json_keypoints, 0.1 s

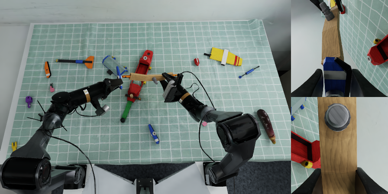R 401 -89 135, 79 59 -17, 41 -31 86, 30. L 340 103 210, 51 -78 -36, 4 44 -90, 26. Camera 6 0 928, 36 -1 -93, -2 -100 0
{"right": {"points": [305.9, -159.5, 156.0, 390.6, -81.5, 113.8, 411.2, -96.8, 156.5]}, "left": {"points": [279.4, 197.1, 254.0, 341.0, 113.2, 190.1, 339.2, 93.1, 230.9]}}

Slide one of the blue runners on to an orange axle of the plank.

{"right": {"points": [306.1, -159.6, 156.1, 393.5, -83.6, 119.5, 408.8, -95.0, 151.2]}, "left": {"points": [278.5, 193.5, 258.5, 342.7, 109.4, 199.5, 341.6, 94.2, 229.3]}}
